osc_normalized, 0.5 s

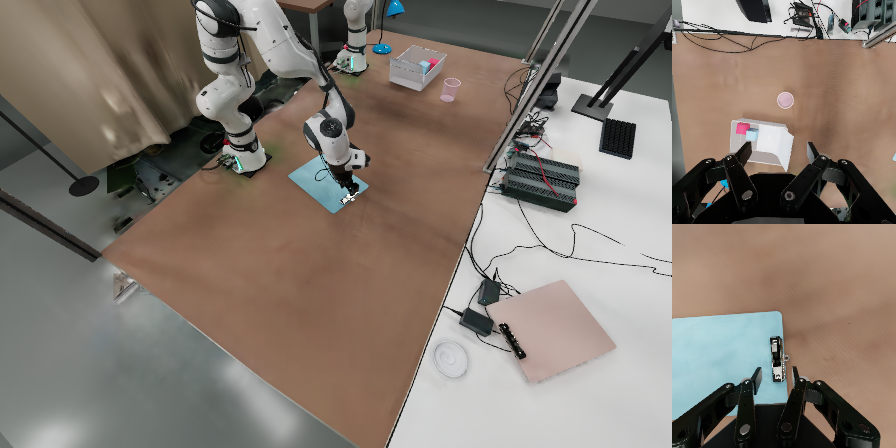R 512 -498 69, 6 23 -97, 95 -31 -1, 52. L 578 494 478, 1 -3 -100, 6 -100 3, 88. Camera 857 -1151 898, -30 48 -82, 86 51 -1

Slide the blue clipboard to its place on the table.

[-0.010, 0.007, -0.052, 0.021, -0.007, 0.043, -0.20, 0.000, 0.000, 0.000, 0.000, 0.000, 0.000, -1.00]
